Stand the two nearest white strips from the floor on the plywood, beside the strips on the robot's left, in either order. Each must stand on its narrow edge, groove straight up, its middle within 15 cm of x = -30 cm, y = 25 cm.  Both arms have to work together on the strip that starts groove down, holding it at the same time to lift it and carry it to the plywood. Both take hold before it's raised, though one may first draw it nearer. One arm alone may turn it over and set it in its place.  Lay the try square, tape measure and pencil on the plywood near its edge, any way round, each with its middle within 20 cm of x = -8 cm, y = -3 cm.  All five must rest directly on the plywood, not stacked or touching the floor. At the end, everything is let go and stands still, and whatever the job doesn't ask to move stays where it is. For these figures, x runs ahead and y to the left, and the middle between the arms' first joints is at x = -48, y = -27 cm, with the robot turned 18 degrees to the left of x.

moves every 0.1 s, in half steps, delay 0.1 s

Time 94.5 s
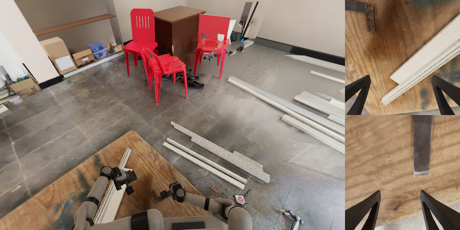C545 R506815353499600500466499594057e577743308 L423767353500600500417500445089e415687276

R560504499500506498506e544482498
R562500497500506500506e552480494
R586502502500508496500
R562506499498508496500
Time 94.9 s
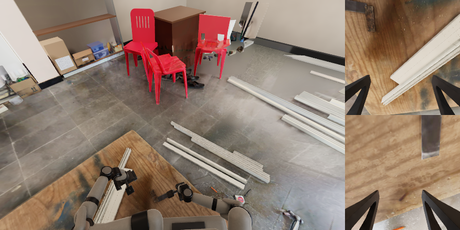C545 R518816353499600500470500595062e586741307 L423767353500600500417500445089e415687276

R556502501500506498500
R562500495500506500500
R584504496500510498500
R562508493498506498500
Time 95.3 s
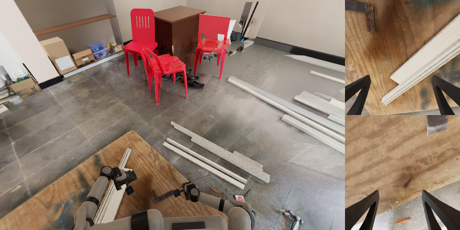C545 R530815354499600502476498597062e595738304 L423767353500600500417500445089e415687276

R553506490498504498506
R558502493498506500506
R582502496498510498500
R560506493498506498500
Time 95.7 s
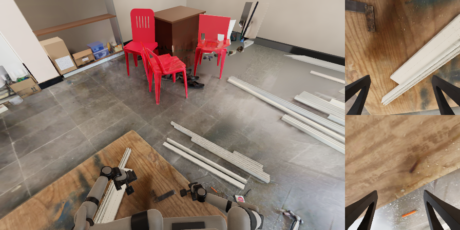C545 R541815354500600501480499598067e602735300 L423767353500600500417500445089e415687276

R553506488498504500500
R556502491498506502500
R582502496498508498500
R558506493498506496500
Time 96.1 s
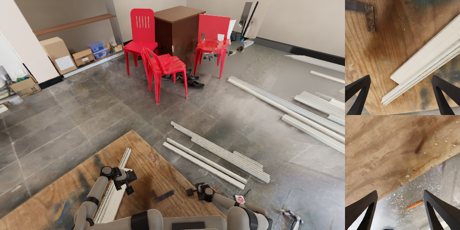C545 R553816353499600501484499599067e609732295 L423767353500600500417500445089e415687276

R551504488498504498506
R558502491498506502506
R584502494500508498500
R560504493498506496500
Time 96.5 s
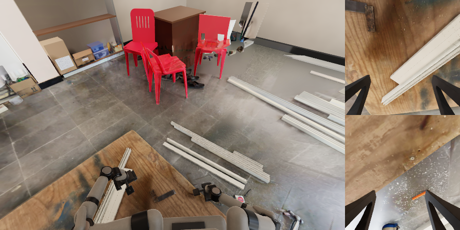C545 R565816353500600502488498599072e615728292 L423767353500600500417500445089e415687276

R547504486496504500500
R556502491498506502500
R584502494500510496500
R558504491498506496500
